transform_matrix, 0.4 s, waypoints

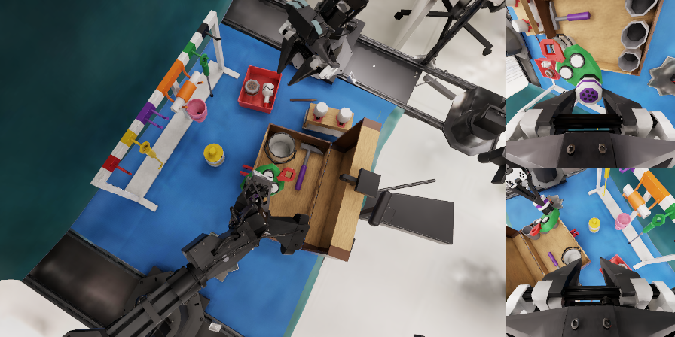R 2 -174 280, 30 64 -71, 91 -41 1, 34. L -60 98 195, 20 -46 -87, -9 87 -48, 45. Camera -118 201 891, 12 -22 -97, -87 -49 0
right matrix: 0.290 0.910 0.296 0.002 0.647 -0.414 0.640 -0.174 0.705 0.006 -0.709 0.280; gripper: 0.034
left matrix: -0.976 -0.091 0.199 -0.060 -0.175 0.871 -0.459 0.098 -0.131 -0.483 -0.866 0.195; gripper: 0.045

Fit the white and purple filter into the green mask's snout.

right matrix: 0.289 0.911 0.295 0.002 0.647 -0.413 0.640 -0.174 0.705 0.006 -0.709 0.279; gripper: 0.035
left matrix: -0.832 -0.348 0.431 -0.044 -0.548 0.636 -0.543 0.123 -0.085 -0.688 -0.720 0.206; gripper: 0.032
